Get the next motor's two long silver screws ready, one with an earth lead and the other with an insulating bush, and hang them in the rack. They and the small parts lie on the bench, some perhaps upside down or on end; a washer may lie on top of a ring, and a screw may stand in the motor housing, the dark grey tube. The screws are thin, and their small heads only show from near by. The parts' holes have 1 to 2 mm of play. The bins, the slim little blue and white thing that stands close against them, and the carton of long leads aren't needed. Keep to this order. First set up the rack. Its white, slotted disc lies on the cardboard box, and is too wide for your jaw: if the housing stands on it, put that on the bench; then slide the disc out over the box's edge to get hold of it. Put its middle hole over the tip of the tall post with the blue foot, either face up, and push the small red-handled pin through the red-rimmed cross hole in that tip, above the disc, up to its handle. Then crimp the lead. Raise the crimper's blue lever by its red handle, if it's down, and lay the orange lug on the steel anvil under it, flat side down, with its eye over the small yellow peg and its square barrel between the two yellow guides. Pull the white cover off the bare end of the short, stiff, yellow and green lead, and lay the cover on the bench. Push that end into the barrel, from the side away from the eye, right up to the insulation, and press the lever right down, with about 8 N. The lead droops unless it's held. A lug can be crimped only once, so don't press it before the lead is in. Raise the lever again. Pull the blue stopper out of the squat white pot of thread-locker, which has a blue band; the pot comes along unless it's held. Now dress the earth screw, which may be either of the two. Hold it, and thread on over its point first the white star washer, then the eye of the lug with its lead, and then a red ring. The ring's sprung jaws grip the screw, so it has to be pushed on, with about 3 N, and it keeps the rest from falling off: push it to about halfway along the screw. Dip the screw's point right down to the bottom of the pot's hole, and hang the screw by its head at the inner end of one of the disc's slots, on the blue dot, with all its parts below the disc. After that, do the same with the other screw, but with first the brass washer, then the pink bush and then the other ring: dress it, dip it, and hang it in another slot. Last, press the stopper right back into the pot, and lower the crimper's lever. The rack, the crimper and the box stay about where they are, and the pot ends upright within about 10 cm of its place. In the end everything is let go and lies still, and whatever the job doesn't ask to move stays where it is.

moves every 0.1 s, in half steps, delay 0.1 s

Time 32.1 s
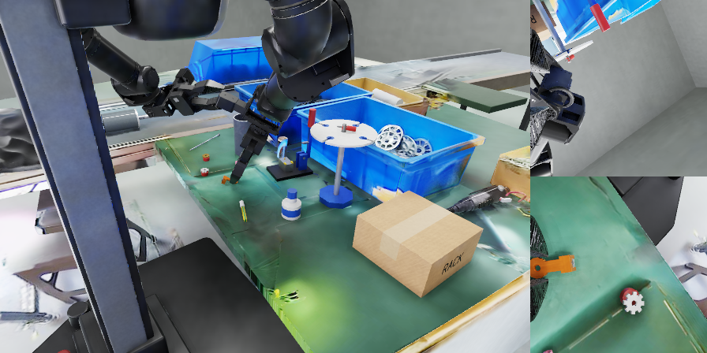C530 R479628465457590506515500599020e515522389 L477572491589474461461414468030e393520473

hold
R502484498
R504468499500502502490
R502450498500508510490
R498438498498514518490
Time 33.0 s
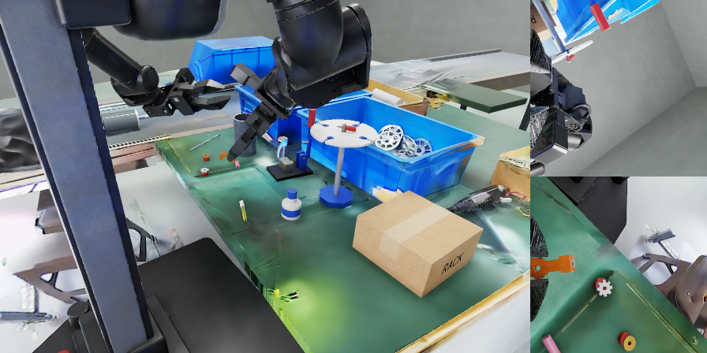C530 R478608465439578513533510594020e518524376 L477572491588474461461414468030e392519474

R500416500488546547490
R500422502490548549490
R506430501487548550490
R512436502485548550490 Le491492512
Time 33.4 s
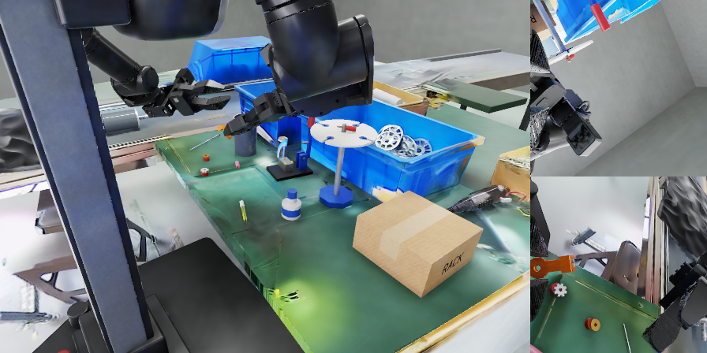C530 R477591465423556531555533577020e516525366 L477572490588474461461414468030e392519474

R519440506484548548490 Le491492514
R523446505484548548490 L499502496
R527450506483548550490 L502500498
R530456504483546552490e461502469 L505498497
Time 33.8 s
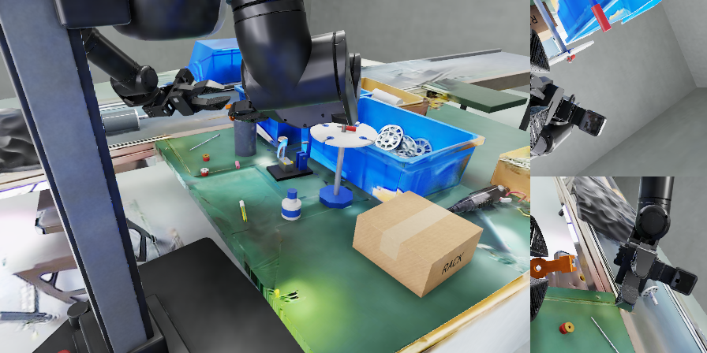C530 R481579467422533552560561551020e508526358 L477573490588475461461414468030e391518476

R534470505483544550490e466502477 L519498479
R538482502482542547490 L532498464
R535496499485536544490 L544498444
R533504499487532540490 L552498435
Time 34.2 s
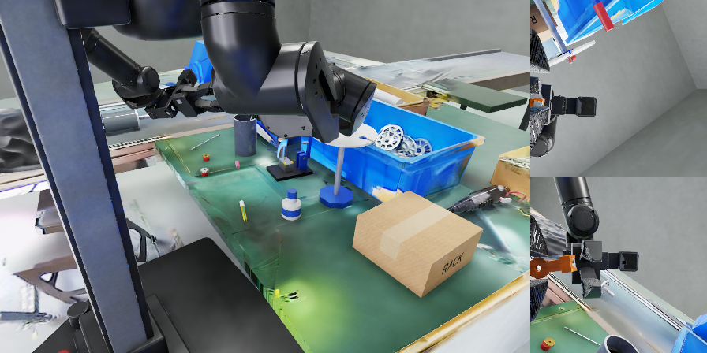C530 R488572468432515572546585526020e500527354 L481573486589475461462413468030e391519473

R527512498490524530490 L545496440
R521510498493518523490e501500494 L537494451
R510506500495508513490e512498492 L520496474
R503508496 L508496489
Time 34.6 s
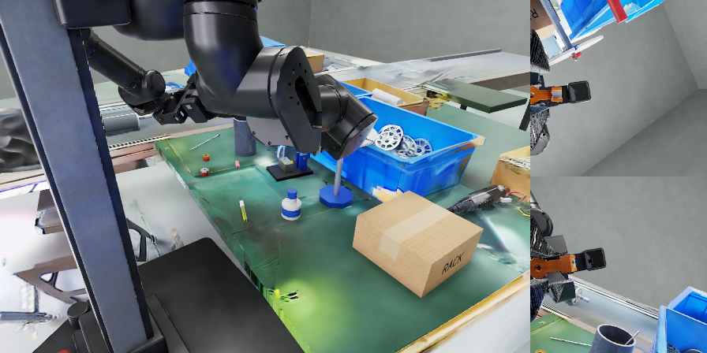C530 R492573468442506581531594515020e496527354 L489573476589475461461413468030e392520468

hold
hold
hold
hold
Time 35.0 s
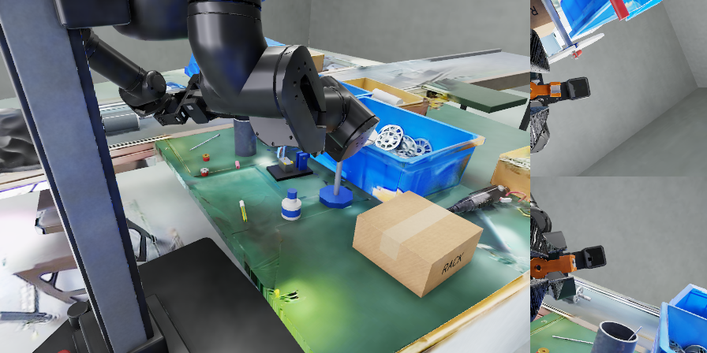C530 R493574468442507581530594514020e497527354 L490573475589474461461414468030e392520467

hold
hold
L511498494497504504500
L522494490494506507500
L529490488493506505500
